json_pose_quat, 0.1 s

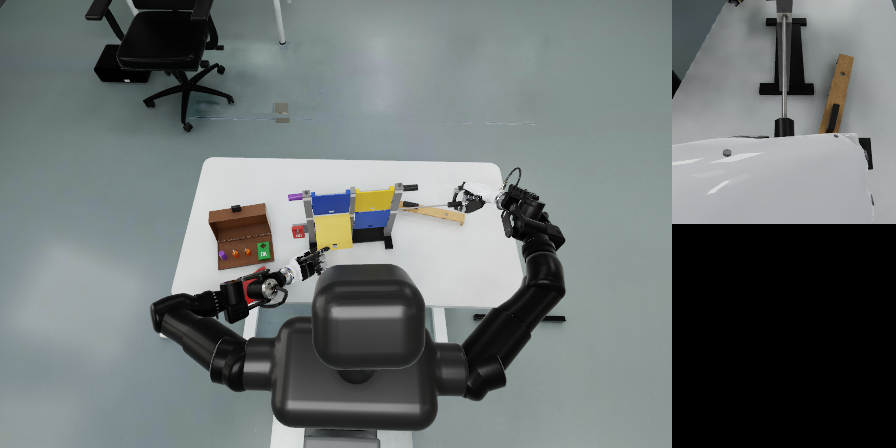R 524 -329 181, -9 76 -65, 99 12 0, 17, tips -54 118 196, -56 174 188, -64 128 153, -84 130 144, -104 131 134. L 383 70 138, 63 -72 29, 49 7 -87, 2, tips 38 135 189, 46 172 196, 56 130 159, 76 134 150, 96 137 141. Camera -93 30 1190, 47 2 -88, 3 -100 -1
{"right": {"position": [0.524, -0.329, 0.181], "rotation": [0.313, -0.601, -0.680, -0.278], "gripper": 0.017, "thumb": [-0.054, 0.118, 0.196], "index": [-0.056, 0.174, 0.188], "middle": [-0.064, 0.128, 0.153], "ring": [-0.084, 0.130, 0.144], "little": [-0.104, 0.131, 0.134]}, "left": {"position": [0.383, 0.070, 0.138], "rotation": [0.436, -0.084, 0.589, -0.675], "gripper": 0.002, "thumb": [0.038, 0.135, 0.189], "index": [0.046, 0.172, 0.196], "middle": [0.056, 0.130, 0.159], "ring": [0.076, 0.134, 0.150], "little": [0.096, 0.137, 0.141]}}

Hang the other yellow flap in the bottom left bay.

{"right": {"position": [0.524, -0.328, 0.180], "gripper": 0.000, "index": [-0.056, 0.173, 0.188]}, "left": {"position": [0.388, 0.073, 0.137], "rotation": [0.438, -0.084, 0.590, -0.674], "gripper": 0.000}}
